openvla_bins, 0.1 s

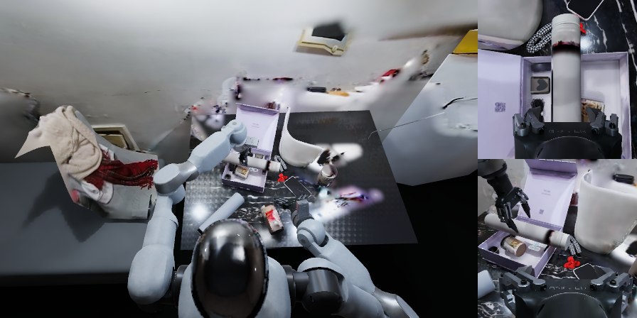R 214 145 1215, -12 -41 91, 99 -15 7, 102. L 51 -1 1400, 23 36 90, -23 92 -31, 77. Camera 1309, -2 -52 -85

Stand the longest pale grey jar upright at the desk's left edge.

128 128 128 128 128 128 255 129 130 132 128 128 128 192
